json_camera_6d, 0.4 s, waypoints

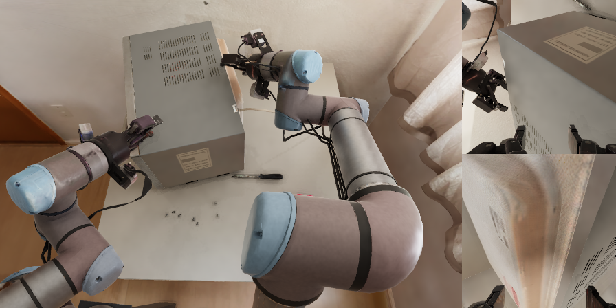R 5 -283 859, -58 -26 77, -77 -13 -62, 88. L -202 -71 682, 46 -45 77, -60 48 64, 51. Camera 915, -4 -45 -89
{"right": {"position": [0.005, -0.283, 0.859], "rotation": [-0.262, 0.957, 0.123, -0.771, -0.131, -0.623], "gripper": 0.088}, "left": {"position": [-0.202, -0.071, 0.682], "rotation": [0.660, 0.750, 0.050, -0.597, 0.482, 0.641], "gripper": 0.051}}

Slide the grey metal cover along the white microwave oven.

{"right": {"position": [-0.004, -0.278, 0.869], "rotation": [-0.255, 0.958, 0.128, -0.779, -0.125, -0.615], "gripper": 0.088}, "left": {"position": [-0.202, -0.072, 0.682], "rotation": [0.656, 0.752, 0.059, -0.606, 0.478, 0.636], "gripper": 0.052}}
